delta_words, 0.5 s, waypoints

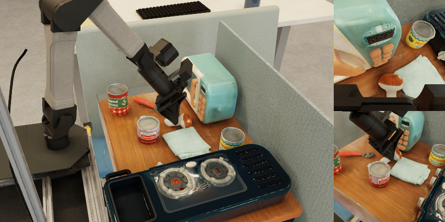R 35 665 817, 65 75 -14, -10 -10 -99, 45. Camera 692, 1 62 79, 100 -1 0

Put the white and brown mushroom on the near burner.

R left 2 down 11 near 5 tipnear 1 tipleft 2 close 1
